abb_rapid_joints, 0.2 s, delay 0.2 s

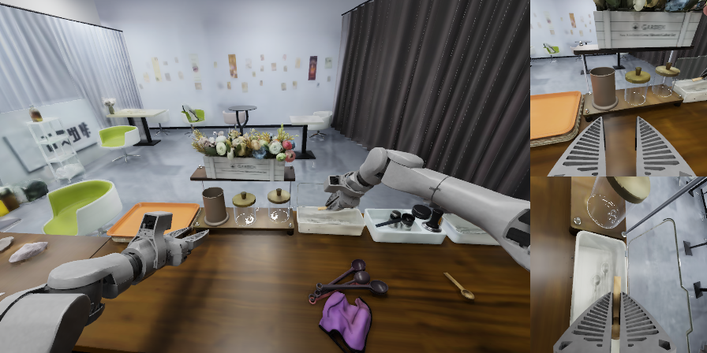R joints 8 -47 -58 -82 -9 -26 54, 762 -225 100, 54 22 -82, 84 -10 53, 11. L joints 67 13 -16 -149 -11 68 -21, 558 240 161, 87 -23 -44, -26 -97 0, 52. Base. Camera 54 22 609, 89 1 -46, 0 -100 -2
T_ROB_R: MoveAbsJ [7.8,-46.9,-58.3,-81.8,-8.6,-26.2,54.0], vmax, fine, tool0;
T_ROB_R: g_MoveTo 10.6;
T_ROB_L: MoveAbsJ [67.4,13.2,-16.3,-148.6,-10.9,67.6,-21.4], vmax, fine, tool0;
T_ROB_L: g_MoveTo 51.9;
Set_base [0.0,0.0,0.0];

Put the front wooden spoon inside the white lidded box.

T_ROB_R: MoveAbsJ [8.0,-46.2,-58.9,-80.4,-8.8,-25.4,53.7], vmax, fine, tool0;
T_ROB_R: g_MoveTo 4.6;
T_ROB_L: g_MoveTo 52.4;
